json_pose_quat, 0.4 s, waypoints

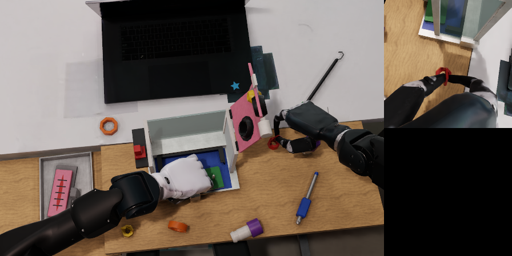R 503 -186 89, -11 58 -81, 95 31 10, 0, tips 10 98 159, 10 127 172, -5 100 117, -19 108 113, -38 117 111. L 392 -6 39, -9 -4 -100, 35 -94 0, 22, tips 10 104 158, 11 152 161, 26 112 111, 34 109 111, 57 108 108. Camera 117 6 1117, 37 -1 -93, -3 -100 0
{"right": {"position": [0.503, -0.186, 0.089], "rotation": [0.223, -0.546, -0.778, -0.219], "gripper": 0.000, "thumb": [0.010, 0.098, 0.159], "index": [0.010, 0.127, 0.172], "middle": [-0.005, 0.100, 0.117], "ring": [-0.019, 0.108, 0.113], "little": [-0.038, 0.117, 0.111]}, "left": {"position": [0.392, -0.006, 0.039], "rotation": [0.010, 0.983, 0.177, -0.047], "gripper": 0.022, "thumb": [0.010, 0.104, 0.158], "index": [0.011, 0.152, 0.161], "middle": [0.026, 0.112, 0.111], "ring": [0.034, 0.109, 0.111], "little": [0.057, 0.108, 0.108]}}

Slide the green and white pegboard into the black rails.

{"right": {"position": [0.503, -0.187, 0.089], "rotation": [0.223, -0.546, -0.777, -0.219]}, "left": {"position": [0.393, -0.009, 0.045], "rotation": [0.011, 0.985, 0.170, -0.039], "gripper": 0.000}}
